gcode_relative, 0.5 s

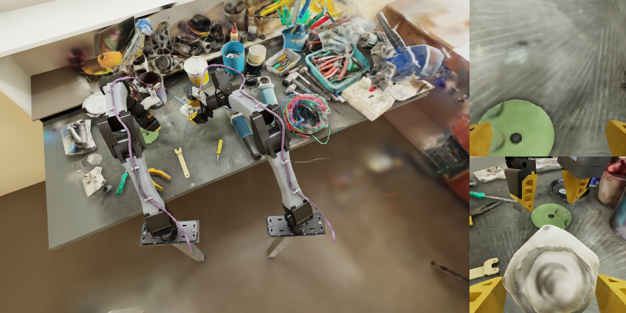R 450 146 140, -4 91 -42, 100 7 4, 60. L 449 312 92, 6 -38 -92, -83 -53 16, 79. Camera -197 -13 925, 48 -1 -88, -6 -100 -2

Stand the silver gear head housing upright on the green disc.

T1 G91 G1 X-1.8 Y11.9 Z-1.9 A0.0 B0.5 C2.8 S19.9
T2 G91 G1 X-23.4 Y-34.8 Z30.9 A-9.8 B-4.2 C-6.7 S78.0
